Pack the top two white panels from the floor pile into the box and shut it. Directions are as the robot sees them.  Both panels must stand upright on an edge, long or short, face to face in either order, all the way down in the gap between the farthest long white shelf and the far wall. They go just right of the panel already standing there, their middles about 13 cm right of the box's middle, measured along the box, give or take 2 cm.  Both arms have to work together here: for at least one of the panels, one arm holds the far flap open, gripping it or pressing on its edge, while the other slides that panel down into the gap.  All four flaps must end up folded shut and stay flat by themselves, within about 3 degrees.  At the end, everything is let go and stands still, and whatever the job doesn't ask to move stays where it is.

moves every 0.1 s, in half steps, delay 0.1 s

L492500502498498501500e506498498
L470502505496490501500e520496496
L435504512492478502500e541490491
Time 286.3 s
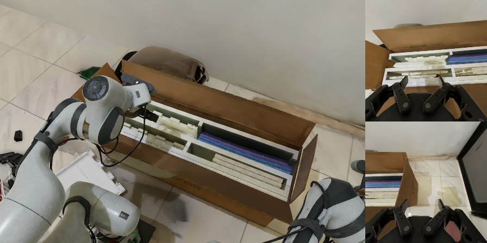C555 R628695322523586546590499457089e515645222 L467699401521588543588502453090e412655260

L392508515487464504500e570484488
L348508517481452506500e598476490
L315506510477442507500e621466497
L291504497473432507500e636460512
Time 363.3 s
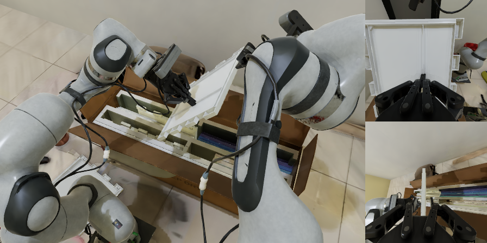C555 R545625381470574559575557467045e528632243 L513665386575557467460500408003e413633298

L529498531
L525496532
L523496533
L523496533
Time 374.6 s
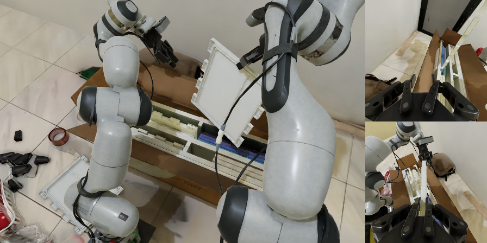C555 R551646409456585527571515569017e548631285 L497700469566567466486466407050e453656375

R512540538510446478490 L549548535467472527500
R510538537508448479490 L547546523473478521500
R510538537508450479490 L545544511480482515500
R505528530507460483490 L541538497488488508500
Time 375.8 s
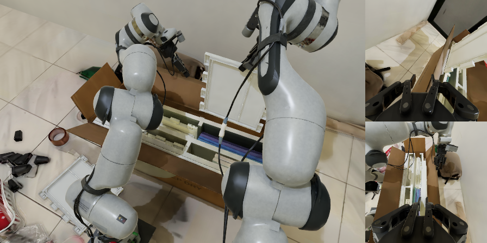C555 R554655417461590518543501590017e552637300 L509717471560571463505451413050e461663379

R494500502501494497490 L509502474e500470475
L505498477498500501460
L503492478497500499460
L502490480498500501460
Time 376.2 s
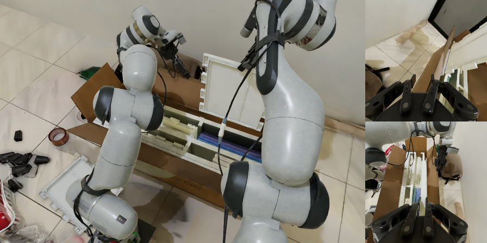C555 R553655417461591517541500591017e552637300 L510719470561571464506451413042e461661377

L501492483500500500466
L501492485500500500481
L501492485498500501488
L502494487498500501488
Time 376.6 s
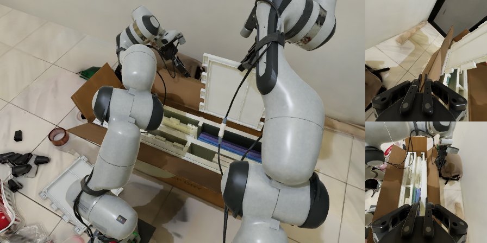C555 R554655417461591517541500591017e552637300 L510718469561571464505451413013e461660376

L502496487496500501488
L503498489
L503500491
L504502492
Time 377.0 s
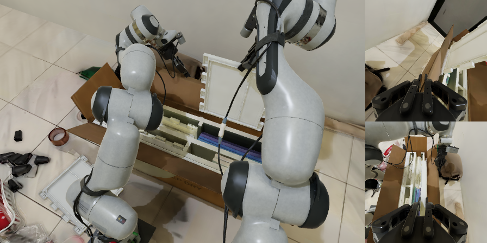C555 R554655417461591517541500591017e552637300 L510717468561571465505452413013e461659375

L504504492
L504504492
L504504492
L504504492
L504504492
L504504492
L504504492
L504504492
L504504492
L504504492
L504504492
R501508497 L504504492
R505518496504502499490 L504504492
R505528496 L504504492
R507536496 L504504492
R503538491 L504504492
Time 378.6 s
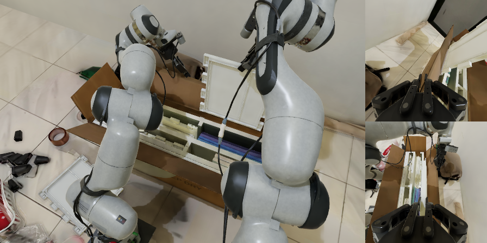C555 R554657418461591518541500591017e552637300 L510717468561571465505452413013e461659375

R502538487 L504504492
R500538485 L504504492
R500538485 L504504492
R498540486 L504504492
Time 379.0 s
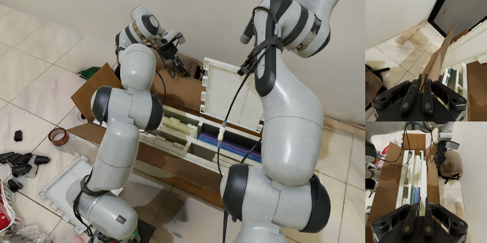C555 R555662419461591518542500591017e551636298 L510717468561571465505452413013e461659375

R498542486 L504504492
R498562488 L504504492
R496580489 L504504492
R496570489 L504504492
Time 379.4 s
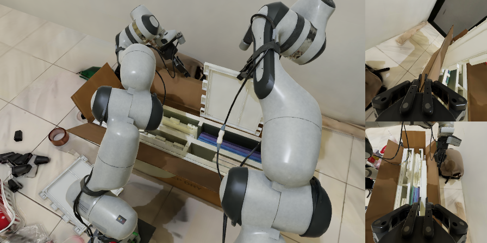C555 R555669419461590518542500591017e550634295 L510717468561571465505452413013e461659375

R493578485 L504504492
R493580485 L504504492
R491588486 L504504492
R491596486 L504504492
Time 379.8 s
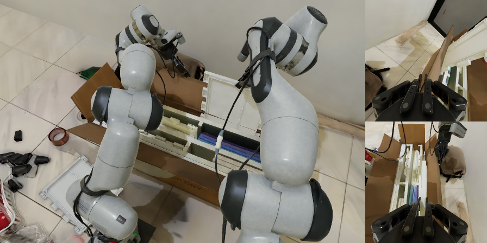C555 R556681419461591517542500591017e550634293 L510717468561571465505452413013e461659375

R491598486 L504504492
R491598486 L504504492
R492596488 L504504492
R492594488 L504504492
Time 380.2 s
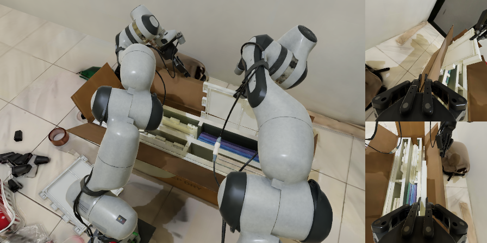C555 R556696420462591517542500591017e549633293 L510717468561571465505452413013e461659375

R490592488 L504504492
R489592491 L504504492
R489592493 L504504492
R488588495505502503490 L504504492
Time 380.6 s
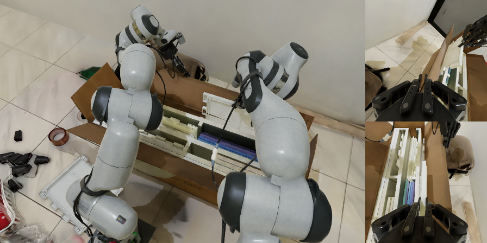C555 R557710419463592517541500591017e549633293 L510717468561571465505452413013e461659375

R487564498506502505490 L504504492
R485556500506502505490 L504504492
R486548502506500505490 L504504492
R487546504504500505490 L504504492
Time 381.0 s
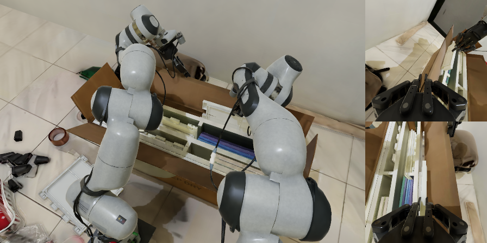C555 R557721418464592517542499591017e549633293 L510717468561571465505452413013e461659375

R487544504504500505490 L504504492
R487534506504502505490 L504504492
R485530505504502505490 L504504492
R485524505504502505490 L504504492
